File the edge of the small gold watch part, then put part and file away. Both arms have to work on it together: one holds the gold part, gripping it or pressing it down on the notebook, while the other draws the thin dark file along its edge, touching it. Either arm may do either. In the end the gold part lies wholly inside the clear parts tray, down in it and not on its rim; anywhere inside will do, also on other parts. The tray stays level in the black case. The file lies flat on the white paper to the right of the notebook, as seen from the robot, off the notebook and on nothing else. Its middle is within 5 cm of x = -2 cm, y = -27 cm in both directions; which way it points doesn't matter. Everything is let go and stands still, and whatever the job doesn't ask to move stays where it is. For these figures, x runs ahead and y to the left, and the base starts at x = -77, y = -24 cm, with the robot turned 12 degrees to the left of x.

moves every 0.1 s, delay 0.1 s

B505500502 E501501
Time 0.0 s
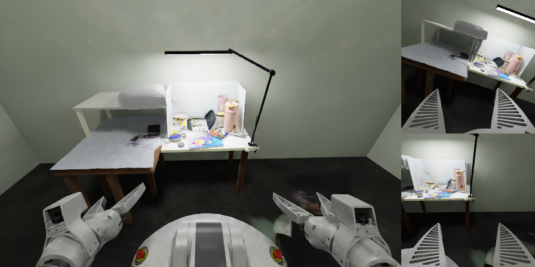C530 R574604337501537593600498500119e552559176 L441602338497534594594468515119e460560175 E500530

B510499501
B515499501
B519499500
B521499500
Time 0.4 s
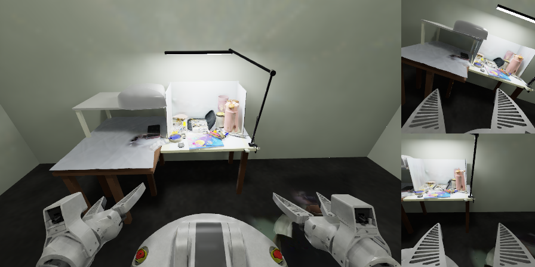C530 R574604338501537593600498500119e552559177 L441602339497534594594468515119e460560176 E500530

B521499500
B522498500
B522498500
B522498500
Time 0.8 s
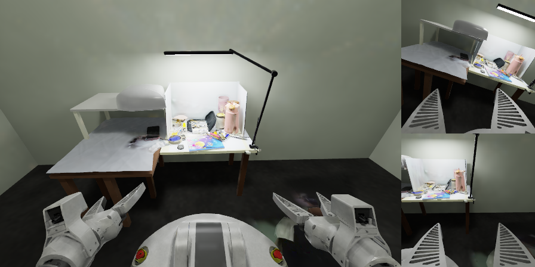C530 R574608341501537593600498500119e552563179 L441606341497534594594468515119e460564179 E500530

B522497500
B522497500
B521497500
B521497500
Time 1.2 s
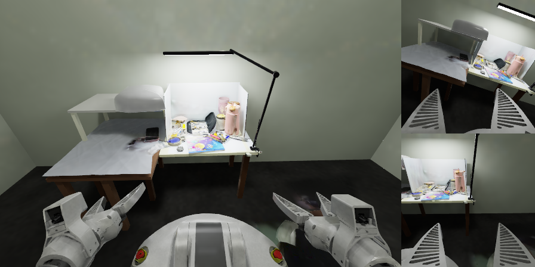C530 R573606335501537593600498500119e551562174 L441604336497534594594468514119e459562174 E500530

B521497500
B522497500
B522497500
B522497500
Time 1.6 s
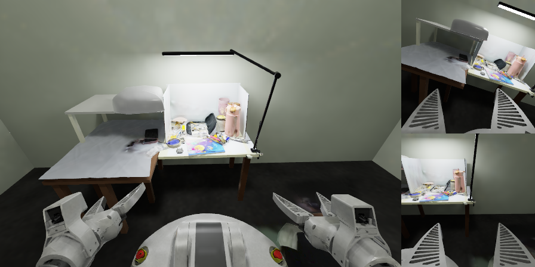C531 R572607336501537593600498499119e549563175 L439605337497534594594468514119e457563175 E500530

B522497500
B522497500
B522497500
B522497500
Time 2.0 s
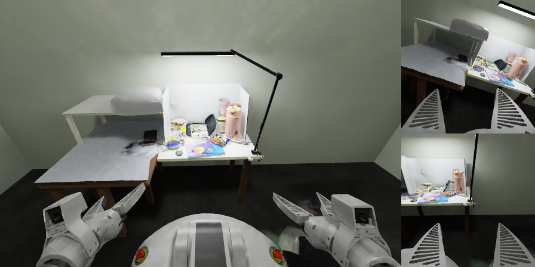C530 R574606338501537593600498500119e551562177 L441604339497534594594468514119e459562176 E500530

B522497500
B521497500
B521497500
B521497500
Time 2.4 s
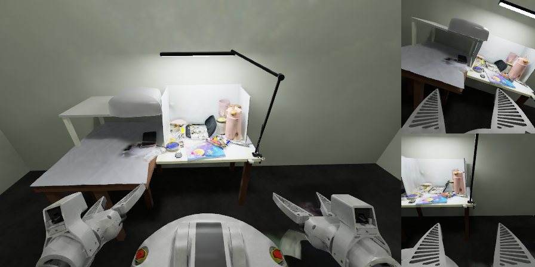C531 R571606341501537593600498499119e548562180 L438604342497534594594468514119e456562179 E500530

B522497500
B522497500
B522497500
B522497500
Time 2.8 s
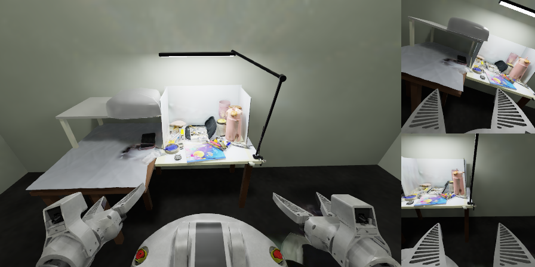C531 R570605337501537593600498499119e547560176 L437603338498534594594468514119e455561176 E500530

B522497500
B522497500
B522497500
B522497500
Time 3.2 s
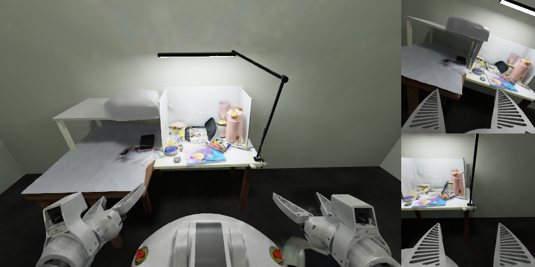C530 R572607334502537593600498498119e547563173 L439606337499534594594468513119e455563174 E500530

B521497500
B521497500
B521497500
B522497500
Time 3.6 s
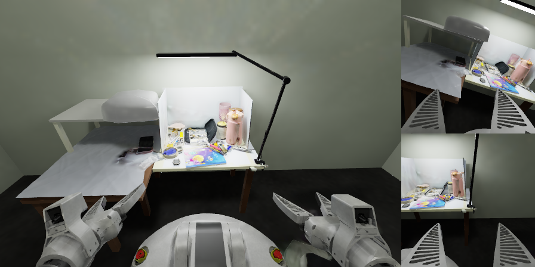C530 R573605334502537593600498499119e550561173 L441603335498534594594468514119e458561173 E500530

B522497500
B522497500
B522497500
B522497500
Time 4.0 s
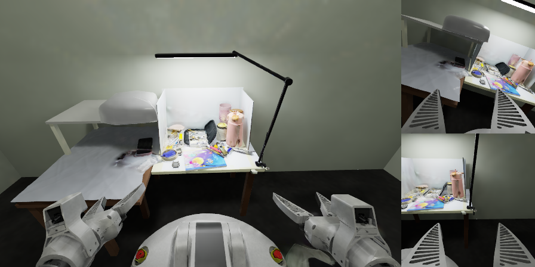C531 R573607336501537593600498500119e551563175 L440605337497534594594468514119e459563175 E500530

B522497500
B522497500
B522497500
B521497500
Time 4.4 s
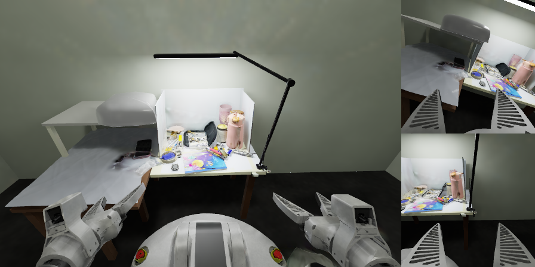C530 R575610334501537593600498499119e552566173 L443608335498534594594468514119e460566173 E500530

B521497500
B521497500
B522497500
B522497500
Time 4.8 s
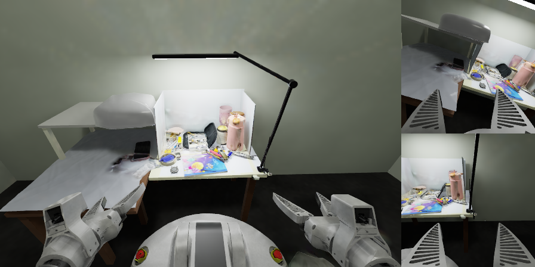C530 R569603338501537593600498499119e546558177 L436601340498534594594468514119e454559177 E500530

B522497500
B522497500
B522497500
B522497500
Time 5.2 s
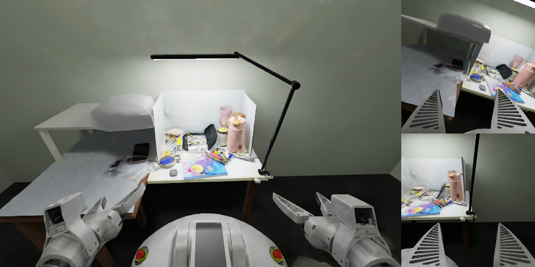C530 R568607336502537593600498498119e543563175 L435605338498534594594468513119e451563176 E500530

B522497500
B522497500
B521497500
B521497500
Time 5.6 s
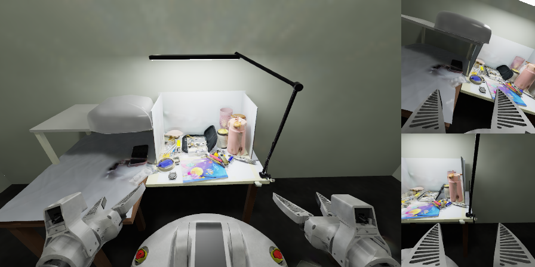C531 R574605335501537593600498500119e552561173 L442603335497534594594468514119e460561173 E500530

B521497500
B522497500
B522497500
B522497500
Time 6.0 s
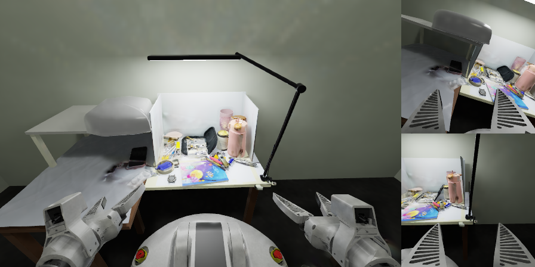C530 R574606338501537593600498499119e551561177 L441604339498534594594468514119e459562176 E500530

B522497500
B522497500
B522497500
B517498500
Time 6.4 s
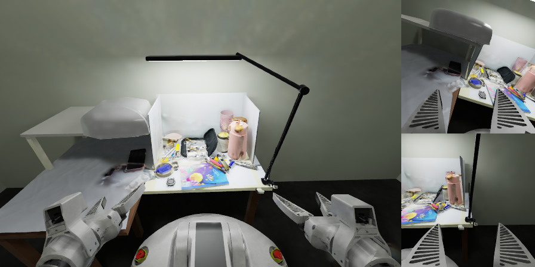C530 R573605335502537593600498498119e548560174 L440603338499534594594468513119e456561174 E500530

B512498500
B507498500
hold
hold
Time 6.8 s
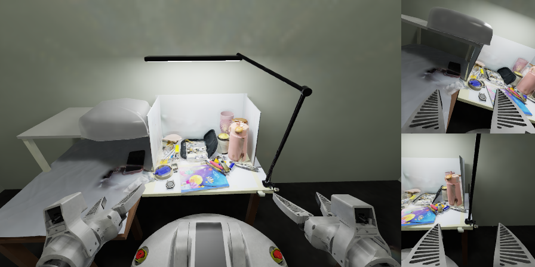C530 R572605336501537593600498499119e550560175 L440603338498534594594468514119e457561175 E500530

hold
hold
R497501502498498499460 L505502504499501501460
R494502503497496498460 L509503508499502502460
R488503507495492497460 L517505516498503503460e469524512
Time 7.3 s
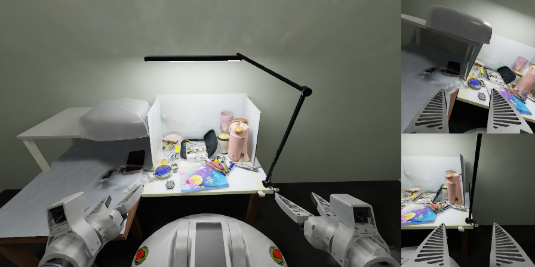C530 R571605336499539592600497502075e552563177 L441604339498535594594469513075e454564177 E500530

R484504509493489496460 L524507522497504504461e462535521
R486501508495491497460 L524505518498505504470
R486500509495491496468 L521504519498504505493
R484503509493489496484 L524507522497504505500
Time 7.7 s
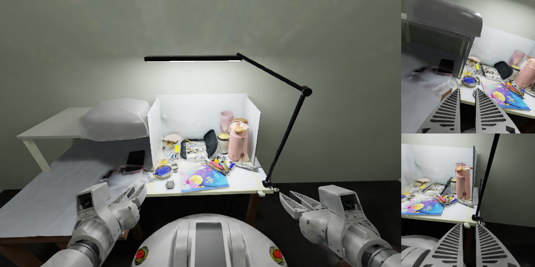C530 R566608339490548587599493515015e561575185 L450607346501539592596475510034e445575184 E500530

R485500510494489496495 L523505522497505504500e484536537
R485499511495490496500e539536548 L522505523497505505500e486535541
R484501511494489495500e543534558 L526506524497505505500
R488501511495490495500 L522505523498504505500
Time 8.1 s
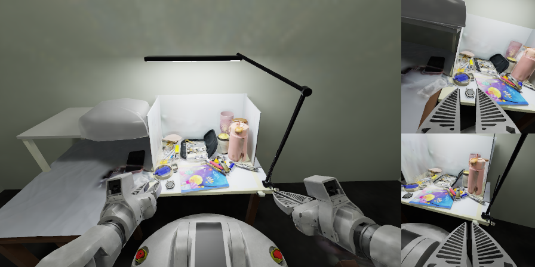C530 R559611341480558579594490531008e576588201 L461610354505544590598481504034e442588199 E500530

R487499511495490495500 L521504523498504505500
R486502510496488496500 L523506524497504505500
R495501508495494495500e576482551 L513502517499502504500
R498501507494496495500e578472554 L510501514500502503500
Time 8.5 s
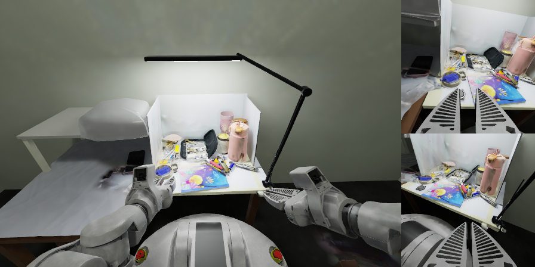C530 R553611344471562573589489545008e593592219 L469613361507547588599486499034e442598216 E500530

R495502507492493493500e578464566 L517505518498503504500
R492502510490490492500e575458579 L523507523496504505500
R493500512491489491500e567453578 L520504523497504505500
R492500514490487490500e559445578 L520504524498503505500
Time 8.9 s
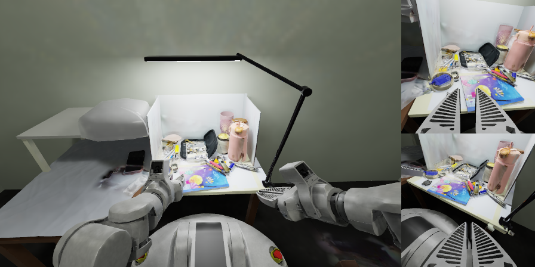C530 R547614345466570563583491555008e611582236 L478616368510552585599492494034e445602230 E500530

R494501517491487490500e549438571 L522506525498503505500
R501496521497491492500 L520505523498504504500
R493497515496490494500 L516506526498503504500
R487500512494489494500e512455552 L515509530498502503500
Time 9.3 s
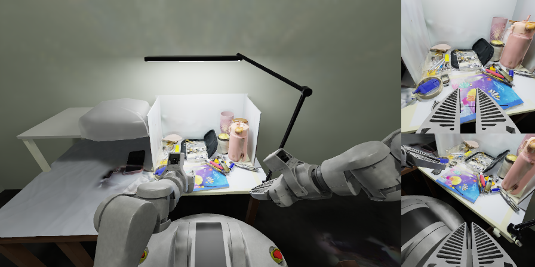C530 R542618346464581546571493570008e625566260 L487619377511555583599497489034e447604244 E500530

R495491521498492495500e504470547 L511507526
R494487524498491496500 L506507525500500501500
R491491519497491495500 L503508524e495498520
R488490517498492497500e489489540 L502507522e493498518
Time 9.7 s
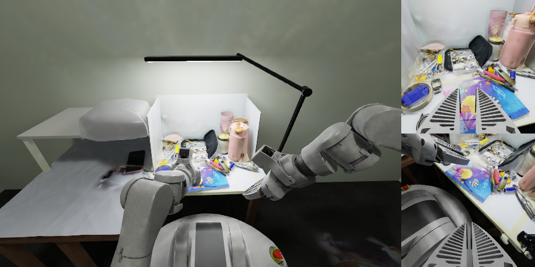C530 R539620350464587533561495579008e624558276 L491624387512557582599498488034e449604254 E500530

R491490515499494498500 L499505518
R493492516499494497500 L499503514
R492496511498493497500 L499502510
R493492514499494498500 L499501508
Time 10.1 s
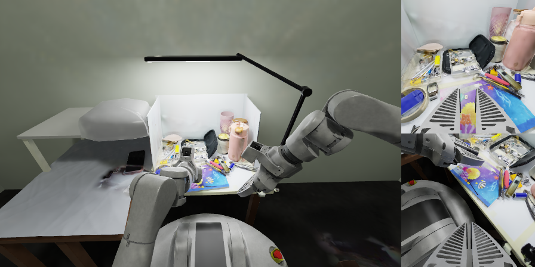C530 R534620353464590525553497585008e621554288 L491626392510557582599499488034e448603258 E500530

R495495509498496498500 L500500506
R495496508499497498500 L500500505
R497496507500497498500 L500500504
R497498505499497498500 L500499503
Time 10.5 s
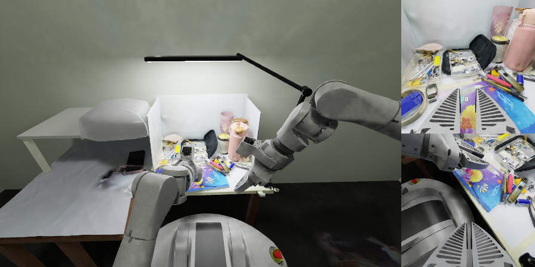C530 R532619355465591521548498588008e618550295 L491627393510557582599499488034e447603259 E500530

R497499504498497498500 L499499502
R496498506498496499500 L499499502
R498498505e500486506 L500499501
R499498502e502488502 L500498501e495499504
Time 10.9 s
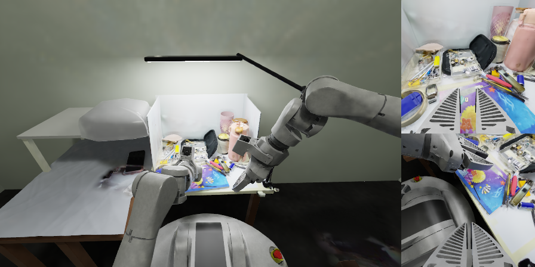C530 R531621355466593515544501590008e617547298 L491627394511556582599499488034e447603260 E500530

R500493505 Le494499504
R501498502 L496499502
hold
hold
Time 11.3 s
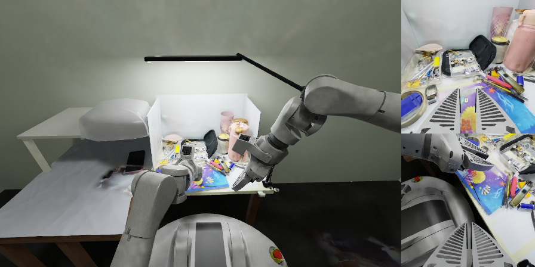C530 R531619356466592517544500590008e618545298 L491626394511556582599499488034e446603260 E500530

hold
L499504501500500501481
L499507502500500501481
L500511502500500500492
L500514502
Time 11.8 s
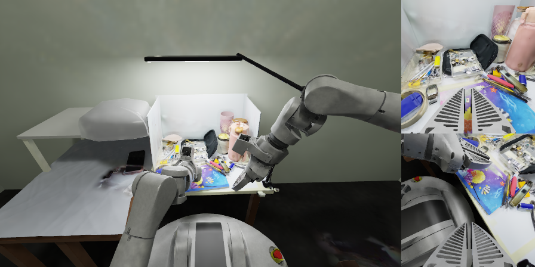C530 R531619356466592517544500590008e618545298 L491628395510556582599499489014e445603260 E500530

L501514501
L500512500
L500510500
L500510500
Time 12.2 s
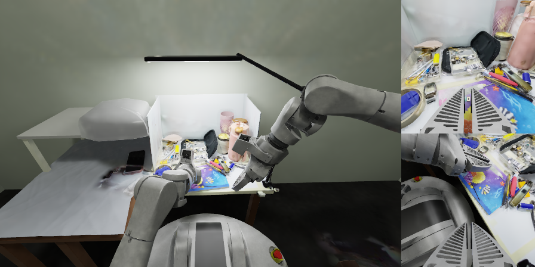C530 R531619356466592517544500590008e618545298 L490633396510556582599499488014e443603259 E500530

L500508500
L500507499
L501507498
L501507498
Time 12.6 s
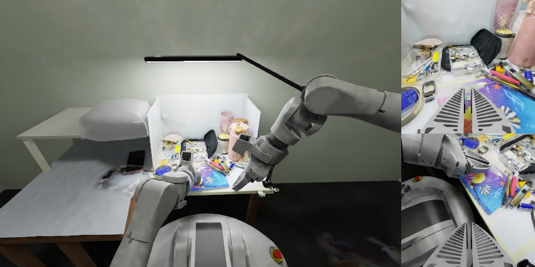C530 R531619356466592517544500590008e618545298 L490635396510556582599499489014e442603259 E500530

L501506498e494499502
L501505499e494499503
L500503500
L501502499
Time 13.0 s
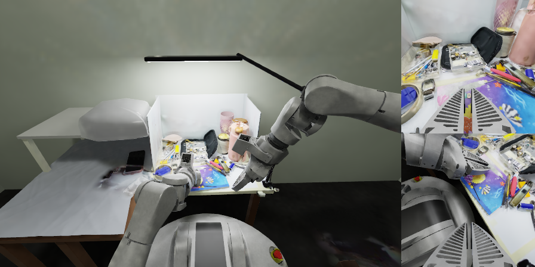C530 R531619356466592517544500590008e618545298 L490636396510556582599499488014e441603259 E500530

L501502498
L501502498
L501502499
L501502499
L501502499
L501502499
L501502499499500500485
L501501499499500500485
L501501499499500500494
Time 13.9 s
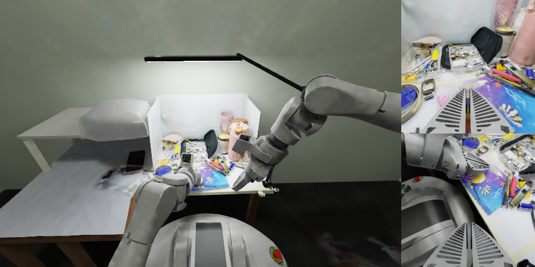C530 R531619356466592517544500590008e618545298 L490636396510556582599499489006e441603259 E500530

L501501499500500500494
L501501499500500500494
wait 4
L500498500
L500494500
L500487498500502500494
Re504487500 L499481498500503500494
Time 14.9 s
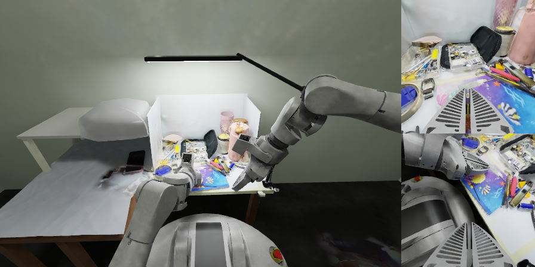C530 R531619356466592517544500590008e617544299 L491635395511557581599499487006e440603259 E500530

R498501502500499498500e500485506 L495483495501508500494
R496494512502499498500 L494488491501513500494
R489505508499495495500 L490494488501516501494
R487511509497493492500 L490497486501518501494e438480497
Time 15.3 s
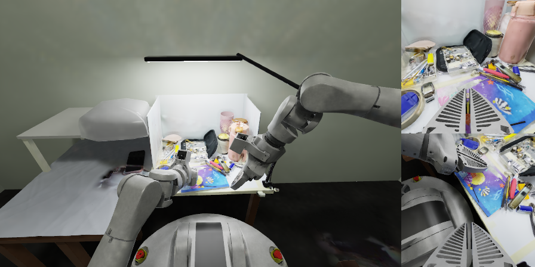C530 R529620358468594516541499591008e614540304 L490631391525557578596498470006e428599259 E500530

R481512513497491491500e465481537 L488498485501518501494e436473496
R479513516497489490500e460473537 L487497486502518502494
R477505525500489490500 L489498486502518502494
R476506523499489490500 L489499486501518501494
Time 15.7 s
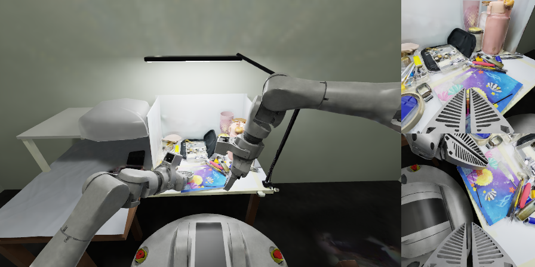C530 R522625364480598508529498596008e599535316 L488631384545557569584498446006e407589258 E500530

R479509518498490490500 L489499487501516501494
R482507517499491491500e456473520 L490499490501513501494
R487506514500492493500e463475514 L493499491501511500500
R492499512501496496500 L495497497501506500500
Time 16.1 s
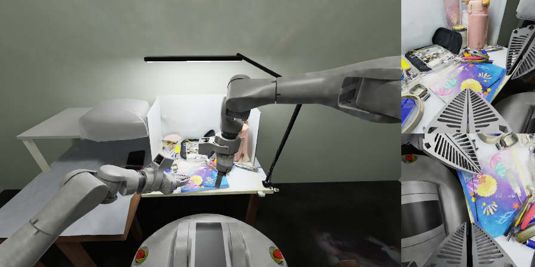C530 R514629369490600502516499599008e583528324 L485631378558557558572498430000e395579258 E500530

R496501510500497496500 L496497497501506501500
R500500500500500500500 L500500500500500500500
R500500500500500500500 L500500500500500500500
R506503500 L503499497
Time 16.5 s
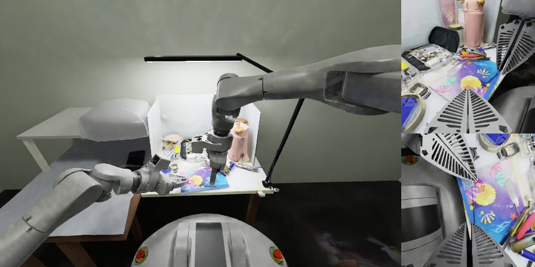C530 R511628370490599502515500599008e578526326 L484632377559558556570498428000e393576258 E500530

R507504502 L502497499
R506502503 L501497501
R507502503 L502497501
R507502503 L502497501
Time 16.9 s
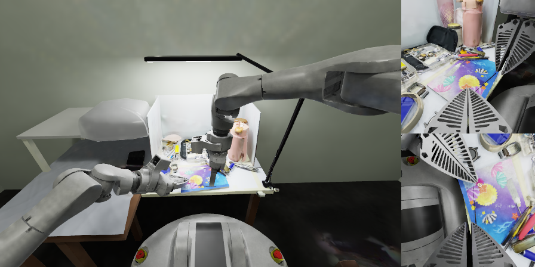C530 R511629370491600501515500599008e578526326 L484633377560558556569498428000e392576258 E500530

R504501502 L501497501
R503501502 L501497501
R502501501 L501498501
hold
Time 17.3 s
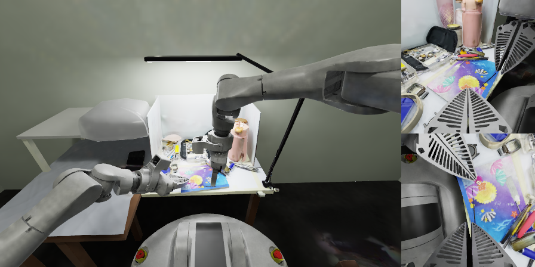C530 R512629371492600502515500599008e578525326 L484632377560558556569498428000e392576258 E500530

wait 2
L500499500500500500536
L500499500500500500536
L500500500500500500524
hold
